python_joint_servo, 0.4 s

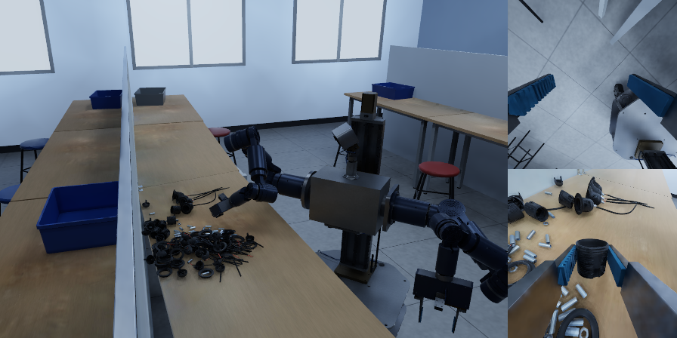R joints 41 87 118 88 126 -101 -32, 354 -487 80, -32 -75 -58, -94 31 12, 36. L joints -151 -50 138 -118 -72 118 -64, 469 436 -39, 11 2 -99, 2 -100 -2, 92. Torso joints 227. Base. Head -58 32. Camera 1686 486 871, -81 -48 -34, -51 86 0
right.servo_j([0.715, 1.514, 2.065, 1.529, 2.191, -1.763, -0.556])
right.gripper.move(0.036)
left.servo_j([-2.633, -0.874, 2.407, -2.053, -1.256, 2.053, -1.121])
left.gripper.move(0.092)
torso.move(0.227)
base.move(0.000, 0.000, 0.000)
head.move(-1.009, 0.557)

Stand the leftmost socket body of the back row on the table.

right.servo_j([0.668, 1.600, 2.033, 1.527, 2.252, -1.810, -0.452])
right.gripper.move(0.025)
head.move(-1.009, 0.556)
